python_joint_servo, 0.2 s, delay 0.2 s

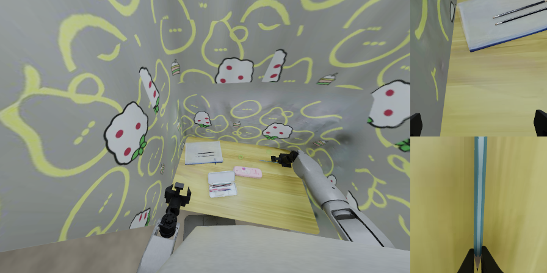R joints -7 -38 10 60 49 3 55, 519 -565 24, 20 -4 -98, 97 -15 21, 6. L joints -47 11 -6 -126 -4 26 -3, 309 194 193, 80 -6 -59, -18 -97 -15, 89. Torso joints -135. Base. Camera 160 62 910, 58 -2 -82, -2 -100 1
right.servo_j([-0.127, -0.670, 0.176, 1.041, 0.861, 0.050, 0.967])
right.gripper.move(0.006)
left.servo_j([-0.816, 0.191, -0.110, -2.201, -0.076, 0.446, -0.057])
left.gripper.move(0.089)
torso.move(-0.135)
base.move(0.000, 0.000, 0.000)

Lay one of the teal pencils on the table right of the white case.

right.servo_j([-0.139, -0.663, 0.178, 1.014, 0.867, 0.058, 0.950])
right.gripper.move(0.001)
